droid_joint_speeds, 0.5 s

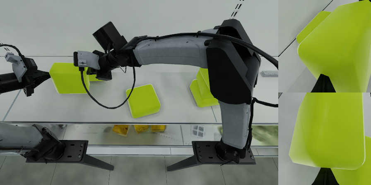R joints 56 119 92 -12 -22 -44, 267 200 149, 8 80 -59, 92 17 36, 0. L joints 45 75 46 -60 63 108, 245 344 163, 64 -63 -45, -77 -58 -28, 0. Camera -83 -3 565, 53 1 -85, 1 -100 -1

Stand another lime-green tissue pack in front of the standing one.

[-0.07, -0.04, -0.53, 0.68, 0.06, -0.51, 1.00, -0.17, -0.06, -0.53, 1.26, 0.18, -0.23, 1.00]
